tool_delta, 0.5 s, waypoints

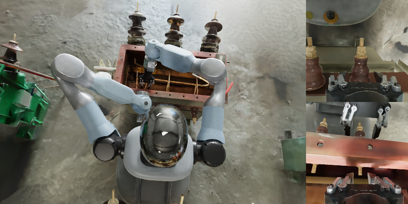R -40 1104 417, -19 85 -50, -98 -17 9, 33. L -54 1118 315, -4 98 22, -99 -7 9, 63. Camera 1701, 1 95 30, 100 -2 0

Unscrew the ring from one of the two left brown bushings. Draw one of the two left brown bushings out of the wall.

R511499532500504500499 L503500523500499500499
